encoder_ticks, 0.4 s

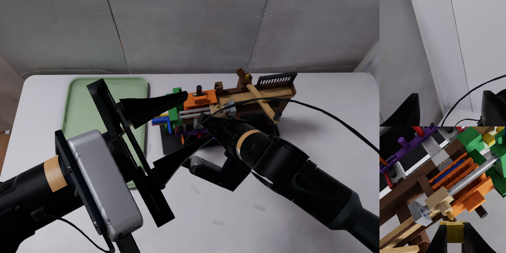R joints 48 85 -76 -26 51 -97, 319 -63 297, 60 23 -76, 26 85 46, 11. L joints -46 65 -81 -40 24 50, 208 11 570, 47 -88 3, -86 -47 -20, 48. Camera 67 12 864, 41 -1 -91, -1 -100 0
2592,3011,1179,1756,2630,948,11,1530,2786,1127,1589,2318,2615,48

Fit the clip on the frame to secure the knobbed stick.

2543,3085,1166,1431,2621,929,0,1649,3012,965,1589,2461,2560,48
